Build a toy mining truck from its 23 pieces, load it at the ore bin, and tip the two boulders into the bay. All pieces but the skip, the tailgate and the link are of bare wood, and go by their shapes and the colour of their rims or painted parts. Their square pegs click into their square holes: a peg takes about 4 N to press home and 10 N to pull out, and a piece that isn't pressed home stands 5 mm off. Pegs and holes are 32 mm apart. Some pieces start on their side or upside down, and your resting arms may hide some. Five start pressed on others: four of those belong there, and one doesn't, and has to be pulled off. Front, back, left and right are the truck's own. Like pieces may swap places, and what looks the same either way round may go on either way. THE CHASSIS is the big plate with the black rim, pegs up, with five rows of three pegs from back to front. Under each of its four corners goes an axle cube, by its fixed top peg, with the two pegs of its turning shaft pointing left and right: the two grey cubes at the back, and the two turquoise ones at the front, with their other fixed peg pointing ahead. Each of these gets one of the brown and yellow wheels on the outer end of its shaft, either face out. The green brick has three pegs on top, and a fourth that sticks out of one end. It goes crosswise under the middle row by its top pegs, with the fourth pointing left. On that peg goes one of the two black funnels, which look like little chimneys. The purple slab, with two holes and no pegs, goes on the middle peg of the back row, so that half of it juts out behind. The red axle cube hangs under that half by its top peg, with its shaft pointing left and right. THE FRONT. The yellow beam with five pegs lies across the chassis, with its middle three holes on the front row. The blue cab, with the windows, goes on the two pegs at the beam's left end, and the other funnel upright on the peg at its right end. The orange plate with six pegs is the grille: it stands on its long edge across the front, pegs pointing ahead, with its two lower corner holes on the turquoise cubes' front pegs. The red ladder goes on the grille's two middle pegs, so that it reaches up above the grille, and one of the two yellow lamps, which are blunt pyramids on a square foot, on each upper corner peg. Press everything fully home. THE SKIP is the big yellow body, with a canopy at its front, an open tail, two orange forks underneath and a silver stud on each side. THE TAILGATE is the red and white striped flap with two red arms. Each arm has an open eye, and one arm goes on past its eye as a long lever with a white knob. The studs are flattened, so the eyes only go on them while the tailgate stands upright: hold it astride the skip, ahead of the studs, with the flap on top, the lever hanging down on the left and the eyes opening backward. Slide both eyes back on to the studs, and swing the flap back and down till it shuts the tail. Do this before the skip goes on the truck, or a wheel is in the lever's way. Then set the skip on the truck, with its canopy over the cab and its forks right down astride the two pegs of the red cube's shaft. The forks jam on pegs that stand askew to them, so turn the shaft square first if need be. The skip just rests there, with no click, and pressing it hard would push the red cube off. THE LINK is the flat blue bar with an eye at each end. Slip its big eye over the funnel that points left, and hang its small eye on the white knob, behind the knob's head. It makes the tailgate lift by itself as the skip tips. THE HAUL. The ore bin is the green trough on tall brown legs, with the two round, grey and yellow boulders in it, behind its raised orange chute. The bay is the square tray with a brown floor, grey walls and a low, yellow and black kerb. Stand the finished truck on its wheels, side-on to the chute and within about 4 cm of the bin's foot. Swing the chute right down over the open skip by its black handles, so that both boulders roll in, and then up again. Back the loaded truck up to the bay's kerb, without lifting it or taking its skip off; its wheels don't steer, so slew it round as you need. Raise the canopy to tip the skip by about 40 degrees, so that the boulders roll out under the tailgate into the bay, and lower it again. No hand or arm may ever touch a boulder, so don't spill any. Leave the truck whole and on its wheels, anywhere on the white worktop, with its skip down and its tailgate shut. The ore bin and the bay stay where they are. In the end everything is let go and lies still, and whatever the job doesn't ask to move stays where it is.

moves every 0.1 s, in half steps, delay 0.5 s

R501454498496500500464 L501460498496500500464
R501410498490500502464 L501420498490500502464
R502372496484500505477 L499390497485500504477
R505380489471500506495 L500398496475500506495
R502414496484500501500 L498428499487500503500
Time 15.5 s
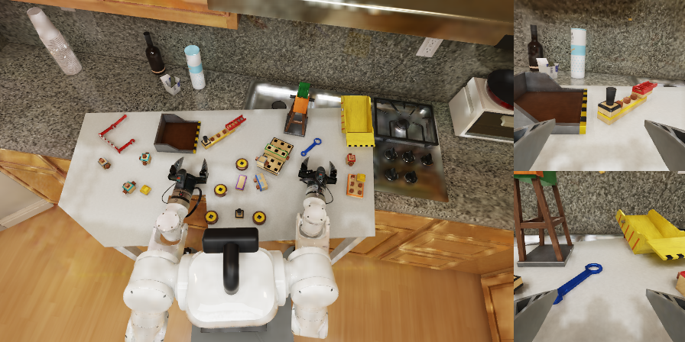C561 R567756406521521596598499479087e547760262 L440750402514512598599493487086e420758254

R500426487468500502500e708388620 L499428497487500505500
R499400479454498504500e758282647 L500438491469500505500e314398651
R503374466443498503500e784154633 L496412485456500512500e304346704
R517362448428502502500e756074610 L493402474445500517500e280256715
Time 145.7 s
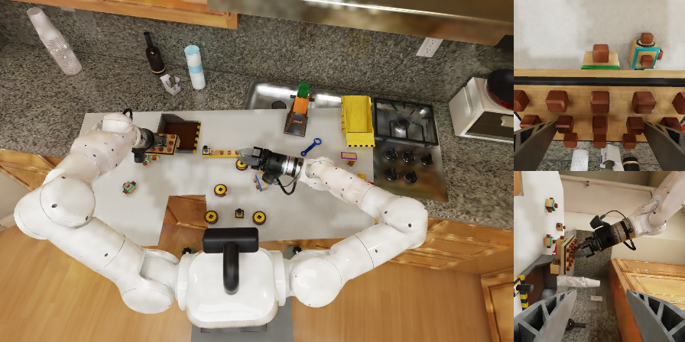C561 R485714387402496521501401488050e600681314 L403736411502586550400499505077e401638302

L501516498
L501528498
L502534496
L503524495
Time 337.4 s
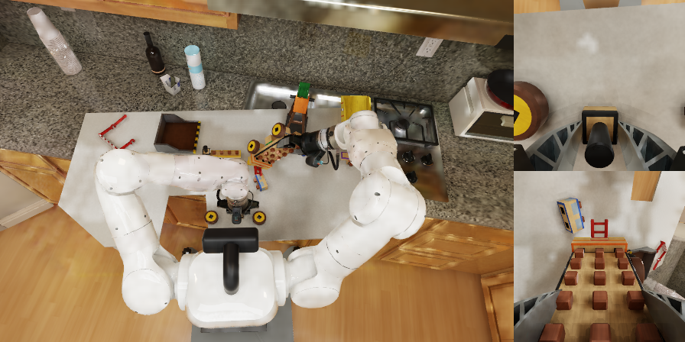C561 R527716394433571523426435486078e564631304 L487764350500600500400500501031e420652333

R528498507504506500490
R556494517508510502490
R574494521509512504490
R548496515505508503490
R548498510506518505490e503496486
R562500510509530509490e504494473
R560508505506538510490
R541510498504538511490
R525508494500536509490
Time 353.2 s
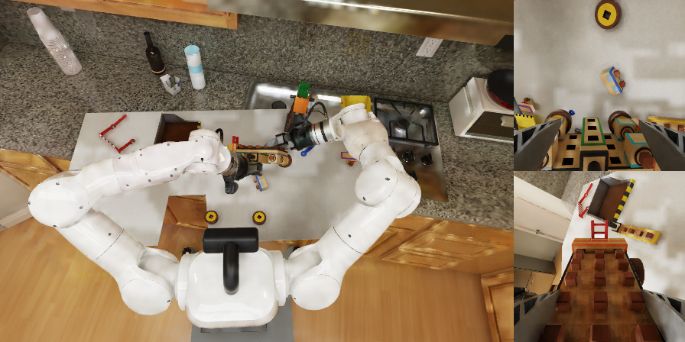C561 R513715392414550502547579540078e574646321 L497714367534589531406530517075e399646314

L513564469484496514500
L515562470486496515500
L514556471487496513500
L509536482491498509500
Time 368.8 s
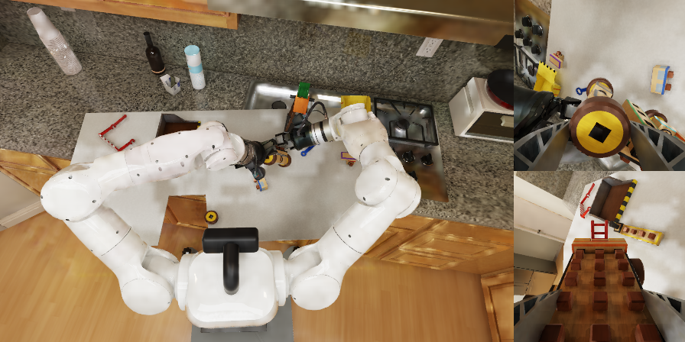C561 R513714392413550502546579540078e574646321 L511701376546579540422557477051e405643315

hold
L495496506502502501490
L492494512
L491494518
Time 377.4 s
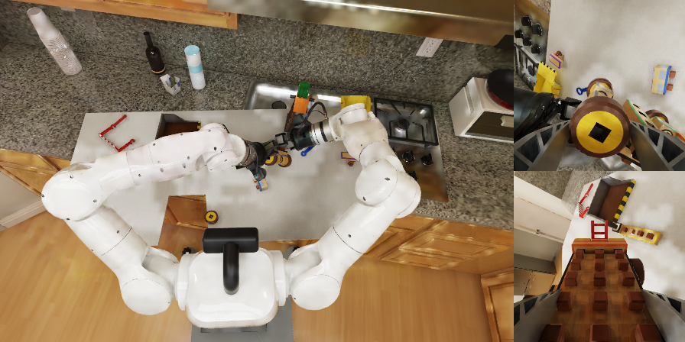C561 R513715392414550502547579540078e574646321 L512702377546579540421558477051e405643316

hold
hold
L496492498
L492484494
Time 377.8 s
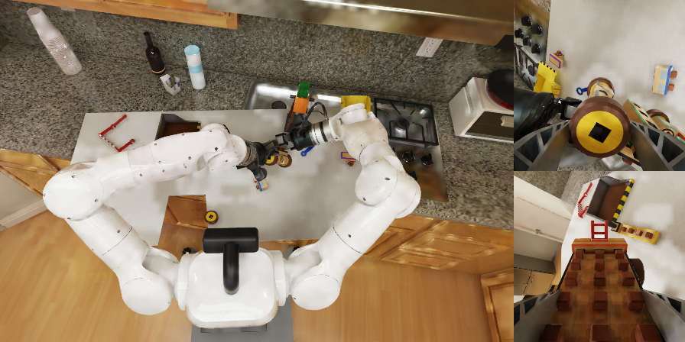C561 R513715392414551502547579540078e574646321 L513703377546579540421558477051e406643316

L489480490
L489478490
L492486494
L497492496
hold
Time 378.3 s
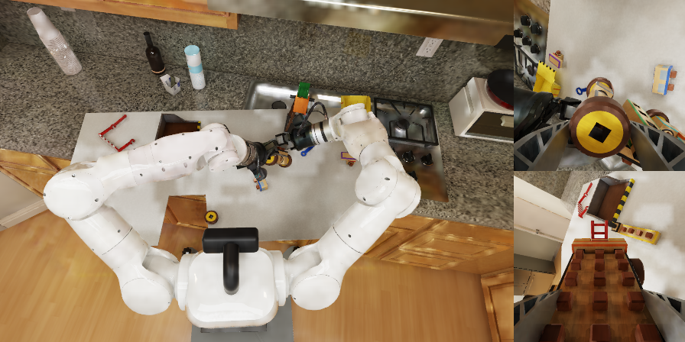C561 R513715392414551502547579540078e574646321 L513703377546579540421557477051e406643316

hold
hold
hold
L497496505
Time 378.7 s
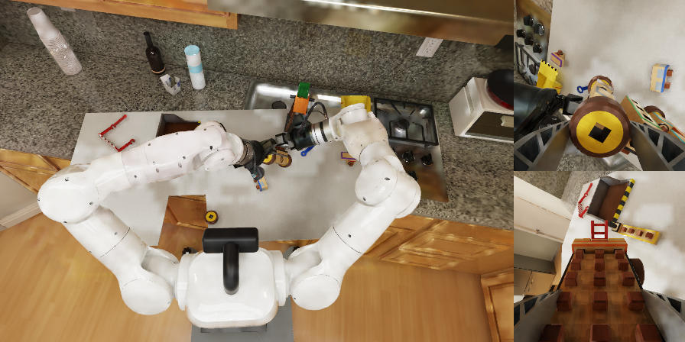C561 R513715392414550502547579540078e574646321 L511700376546579540422558477051e404643314

L494496513
L492494516
L490496515
L492498516
L492498516
L494498513500500500490
L496500507
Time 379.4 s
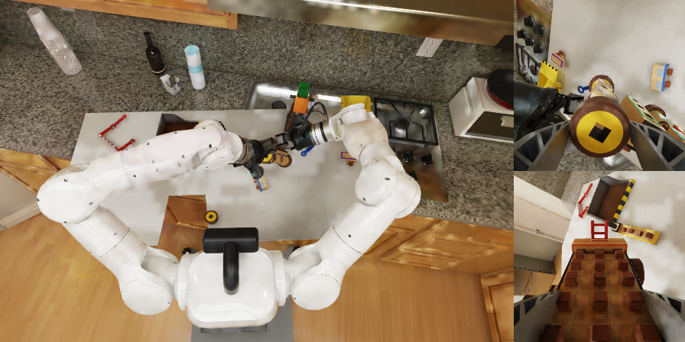C561 R513715392414550502547579540078e574646321 L510699377546579540421558478051e404643314

L498502504
L498502504
L498502504
hold
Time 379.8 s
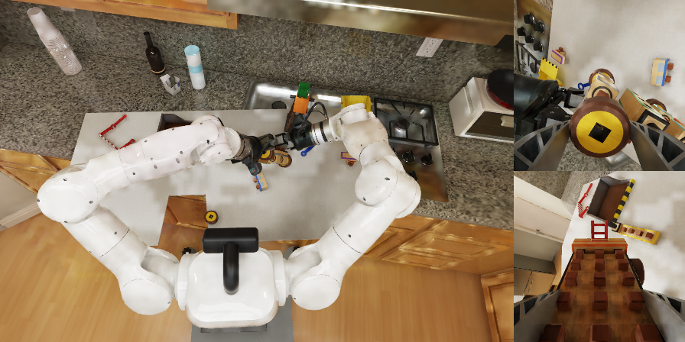C561 R513715392414550502547579540078e574646321 L509698379546579540421558478051e403643314

hold
hold
L504506496
L509512491
L511514487
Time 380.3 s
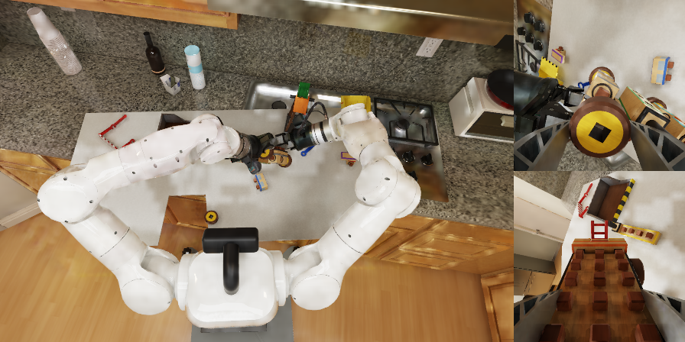C561 R513715392414550502547579540078e574646321 L509698380546579540421558478051e403643315

L511514487
L512512490
L512512490
L510512489
L506508492
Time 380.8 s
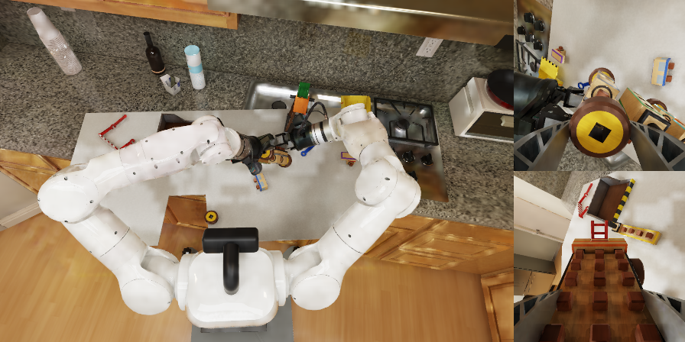C561 R513715392414550502547579540078e574646321 L509698379547579541422558477051e403643315

L505504494
L504500496
L504500497
L504500497
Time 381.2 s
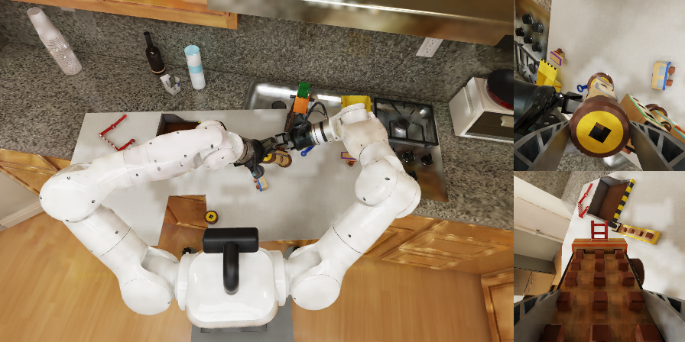C561 R513715392414550502547579540078e574646321 L511701378546579541422558477051e404643315

L504500497
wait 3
L501500498
L504500497498498499490
hold
hold
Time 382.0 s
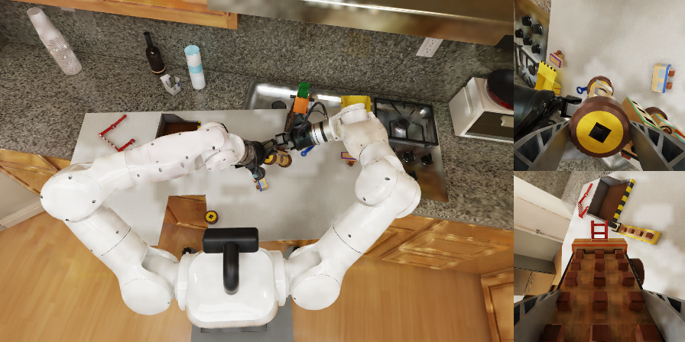C561 R513715392414550502547579540078e574646321 L512702377546579540421558478051e405643315

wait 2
L496500503
L495502502
L496502503
L499504502
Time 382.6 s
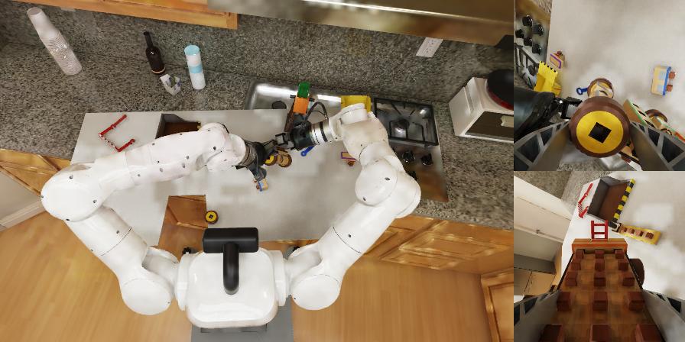C561 R513715392414550502547579540078e574646321 L512702376546579540422558477051e405643316

L500504500
L500504500
L500506500
L500506500
L500504500
L502502501
hold
L501502503
L499502502
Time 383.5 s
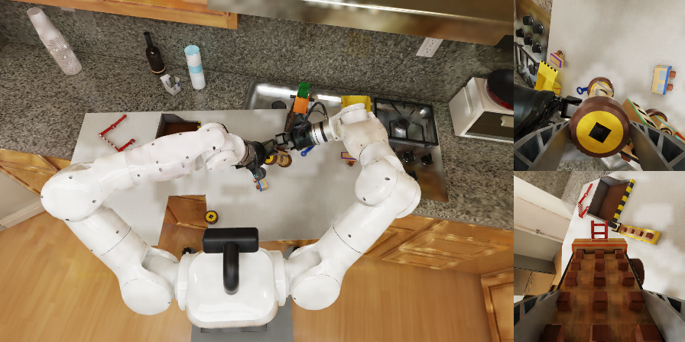C561 R513715392414550502547579540078e574646321 L512702377546579540422558476051e405643316

L498504499
hold
L501502498
L504502504
L507504508
L504504506
L501504503
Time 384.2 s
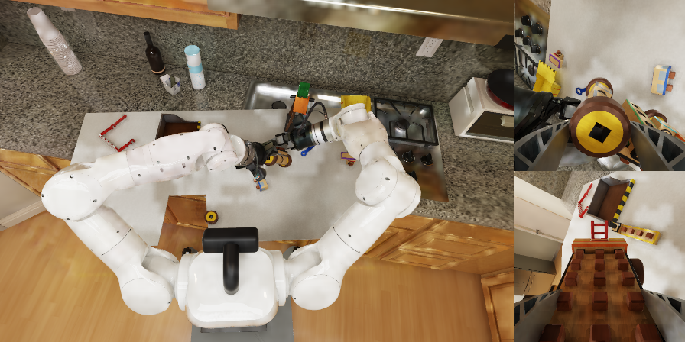C561 R513715392414550502547579540078e574646321 L512703377546579540422558477051e405643316

hold
hold
R498500499 L500506500
R498498499 L502510501
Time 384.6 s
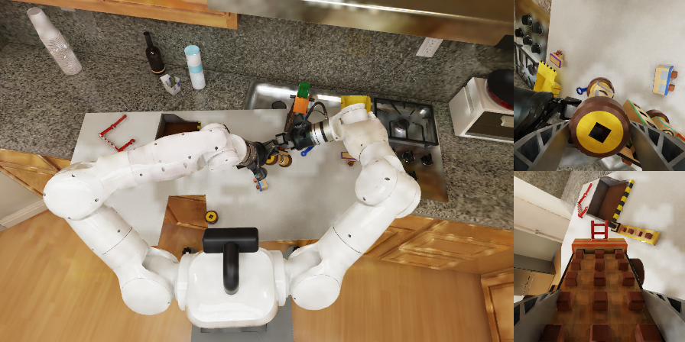C561 R513715393414551502547579540078e574646321 L513703378546579540422558477051e406643316

R496494498 L504512502
R495490497501498503490 L504512502499500502490
R493488496 L502512501
R491488496 L502512501
R490486497 L499510502
R490486497 L499510502
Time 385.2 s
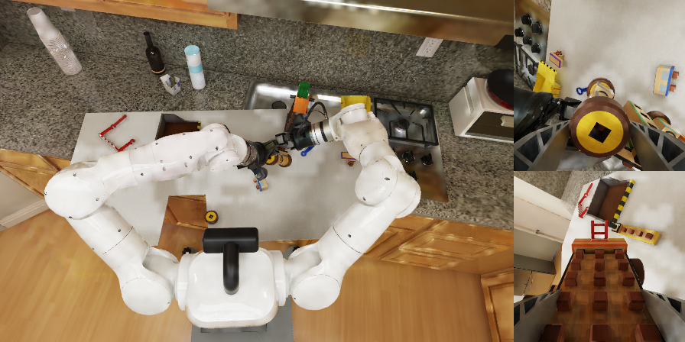C561 R513715393414551502547579540078e574646321 L513704378547579540422558477051e406643317

R495490497 L499506502
R496496498 L499504502
R498498499499500502490 L499500502
R500500500 L497498501
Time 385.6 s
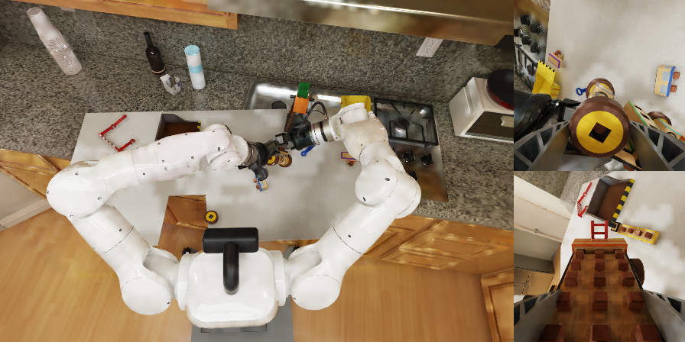C561 R513715392414551502548578540078e574646321 L514705378546579540422558477051e407643317

hold
hold
hold
hold
L499500502502500501516
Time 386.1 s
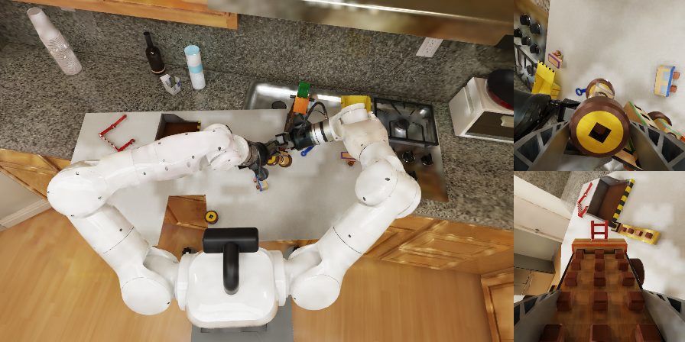C561 R513715392414551502547578540078e574646321 L514705378546579540422558477051e407643318

L499500502502500501516
L499500502502500501514
hold
hold
hold
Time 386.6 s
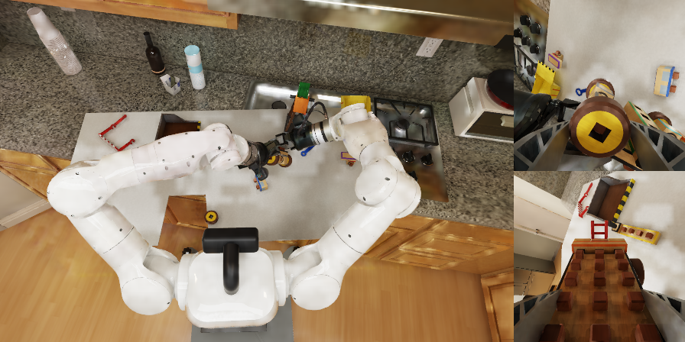C561 R513715392414551502547579540078e574646321 L514705378546579540422558477052e407643318

hold
L480460481
L460422464
L450444462495500506500
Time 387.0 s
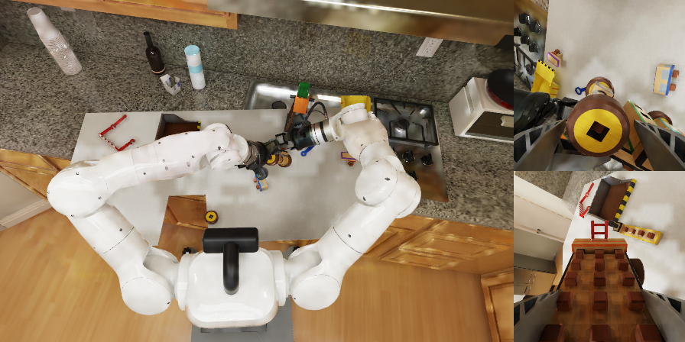C561 R513715392413550501546579540078e574646321 L514705379546579540421557477066e406643317

L444494464488502514500
L447516467485502517500
L452526472487500513510
L452538474489500513510
L450550471488502514506
L468534480491502509500
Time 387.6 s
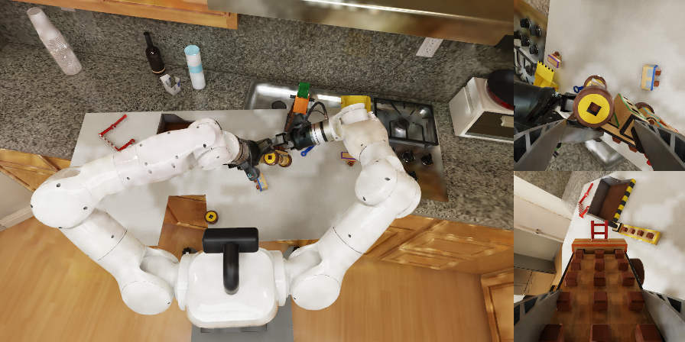C561 R513715392414550502547579540078e574646321 L505696372542582538419553475066e402642311

L468534480492500507500
L460544473490500511500
L452556470488502514500
L469536480491502509500
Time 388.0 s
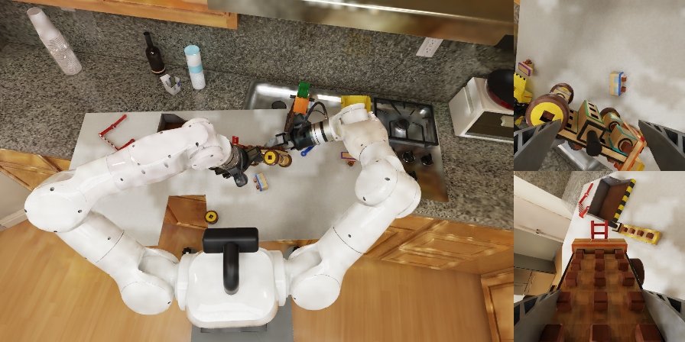C561 R513715392414550502547579540078e574646321 L495703366533589530414542472075e399643310

L469538480492500507500
L462546477491500509500
L454558471487502513500e491502491
L469540480491502509500e498496490
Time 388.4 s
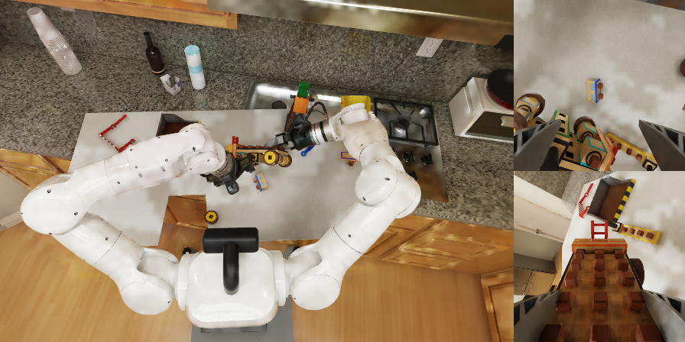C561 R513715392414550502547579540078e574646321 L488711361527593524411533470075e397645309

L469538480494500508500
L462546477491500509500
L456556472488500512500
L469540480491502509500
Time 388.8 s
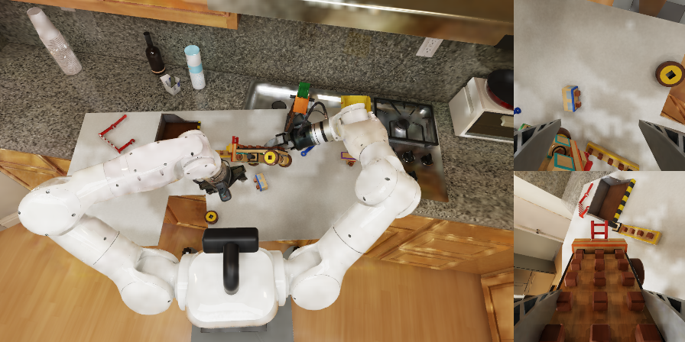C561 R513715392414550502547579540078e574646321 L480719357520596518408525469075e394646308

L472542480492502507500
L466552479491500509500e501498498
L464558473488500510500e506496501
L473540482494502508500
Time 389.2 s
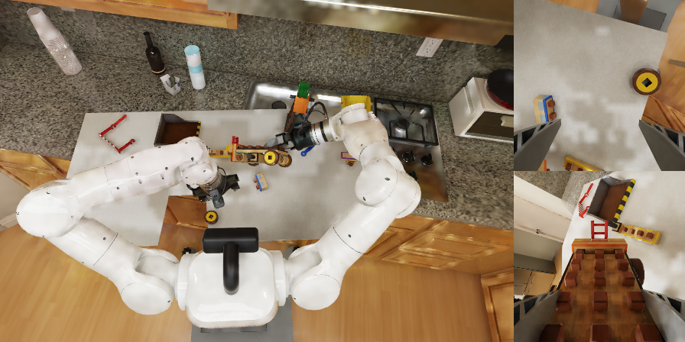C561 R513715392414550502547579540078e574646321 L474727353514598514407518468075e393646307

L481536488495502506500
L487536489496500504500
L488536488494500504500
L491530491496500504500
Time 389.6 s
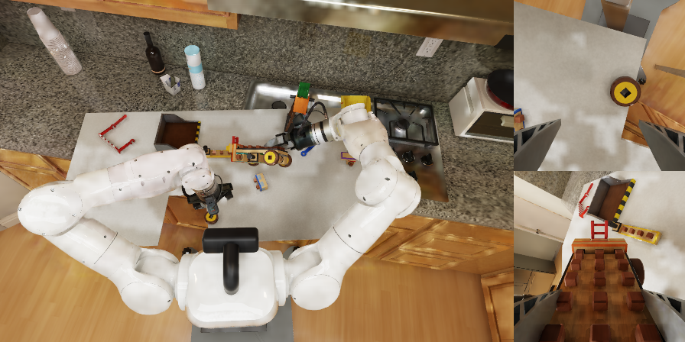C561 R513715392414550502547579540078e574646321 L467738349507600506406509468075e393648308

L492524494
L494520495497500501500
L495516493496500500500
L496516494e506498505
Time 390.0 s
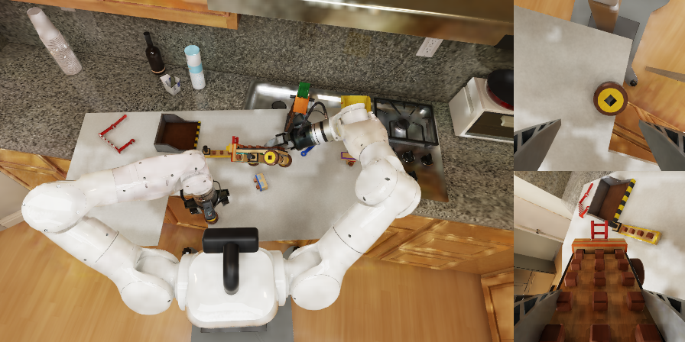C561 R513715392414550502547579540078e574646321 L463745347503600504405504468075e393648309

L496516496497500501500e507496504
L493514496
L496508498
L499506497
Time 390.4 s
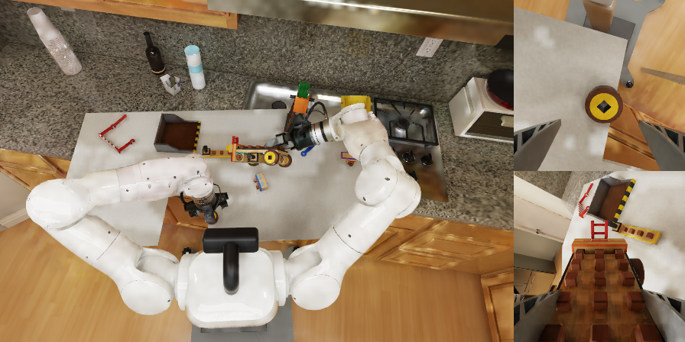C561 R513715392414550502547579540078e574646321 L461749346501600502405501468075e394648311

L501504498
hold
hold
hold
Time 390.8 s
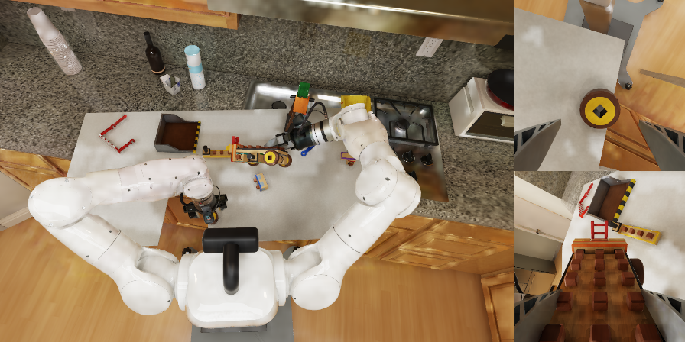C561 R513715392414550502547579540078e574646321 L460752345500600501405500468075e395648311

hold
L500508504499502502500
L497516510
L498528508
L499534502
L499530497
L499524497
L498520499
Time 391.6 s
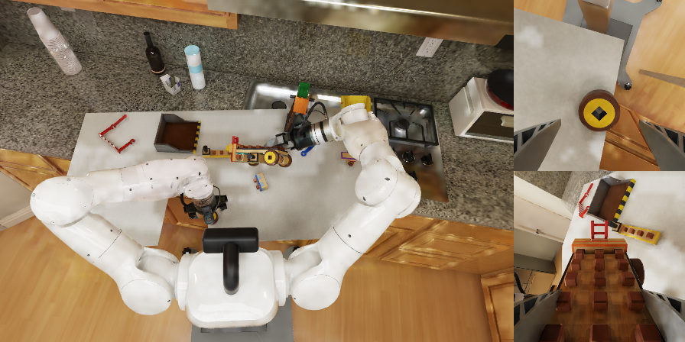C561 R513715392414550502547579540078e574646321 L460753345500600500405500469075e395648312

L499518497
L501516498
L501516498
L498514499
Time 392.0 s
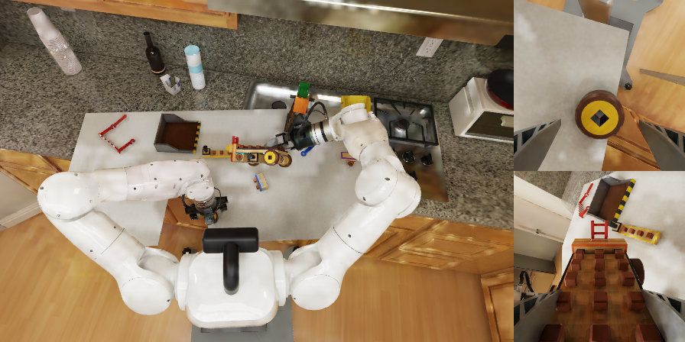C561 R513715392414550502547579540078e574646321 L460758346500600500405500469075e396650315

L498512499
L501510498
L501506498
hold
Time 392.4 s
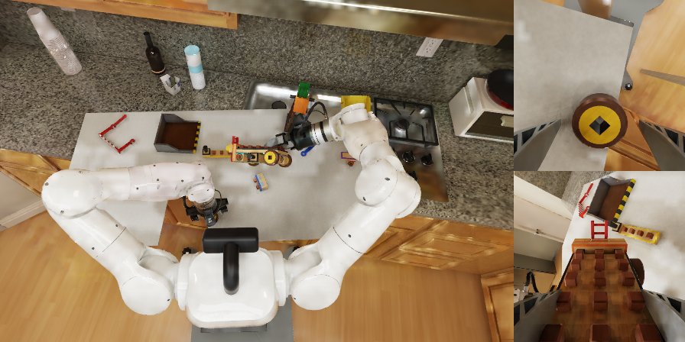C561 R513715392414550502547579540078e574646321 L460762346500600500405500469075e397651317

L500500500500500500460
L500500500500500500460
L500500500500500500460
L500500500500500500460
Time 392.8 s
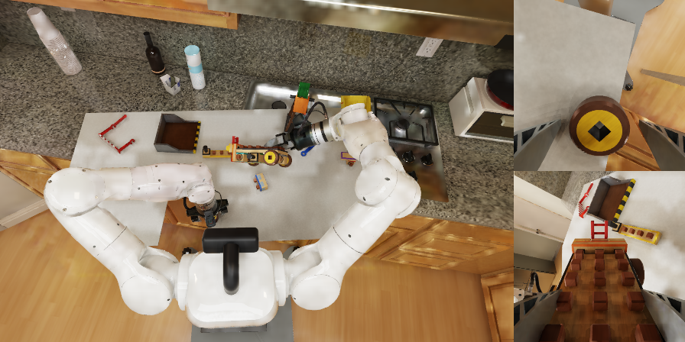C561 R513715392414550502547579540078e574646321 L460764346500600500405500469075e397651318

L500500500500500500460
L500500500500500500460
hold
hold
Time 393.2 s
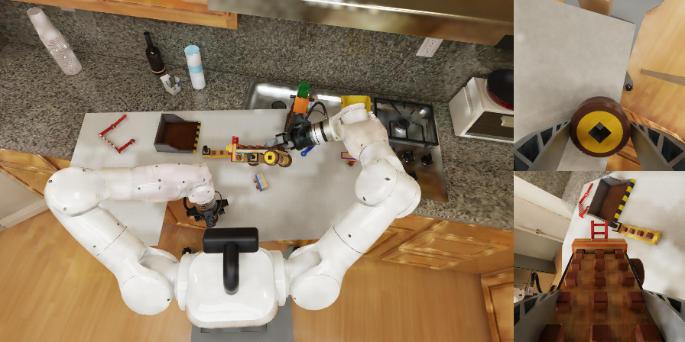C561 R513715392414550502547579540078e574646321 L460765346500600500405500469051e397652318

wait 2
L500456500
L501410503501498498490
L515388528512496490490
L524392543517492484490
L531400551517490479490
L536402558518488478490
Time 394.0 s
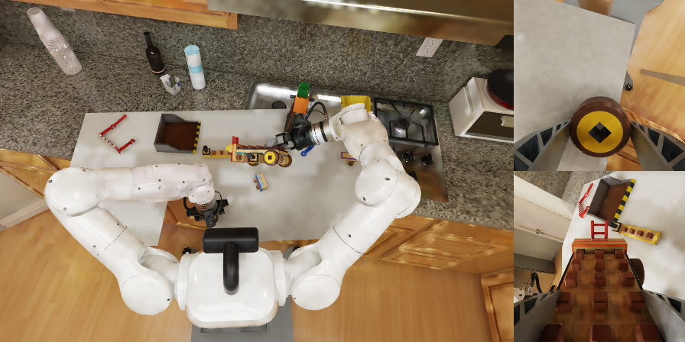C561 R513715392414550502547579540078e574646321 L460764345499600499405499469051e397651317

L538406563519486476490
L539408566521486475490
L542410568520486472490
L543412566520486469490
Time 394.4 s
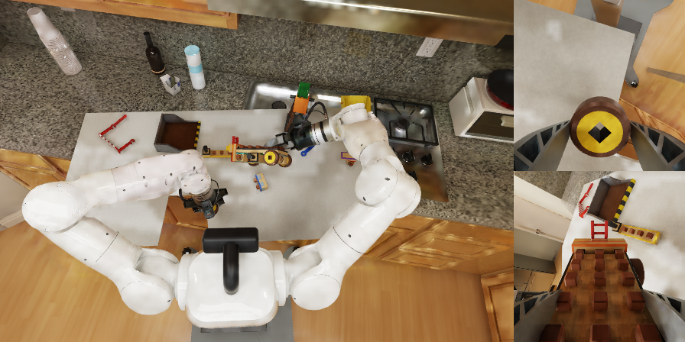C561 R513715392414550502547579540078e574646321 L463744350507600505407508465051e392648308

L542418570520486469490
L542422570520486469490
L530454548513490478490
L515486528507494486490
